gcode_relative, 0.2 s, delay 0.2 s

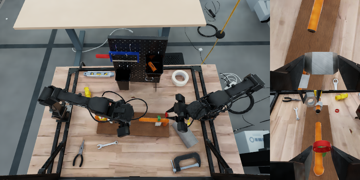R -59 -183 220, 5 79 -61, 100 -6 0, 28. L -76 32 176, 3 -41 -91, -98 -17 4, 48. Camera -314 -31 1029, 45 2 -89, 0 -100 -3

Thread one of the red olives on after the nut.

T1 G91 G1 X0.0 Y0.0 Z0.0 A0.0 B0.0 C0.0 S16.0
T2 G91 G1 X8.0 Y-7.6 Z-5.5 A-1.8 B-0.9 C-3.2 S29.2
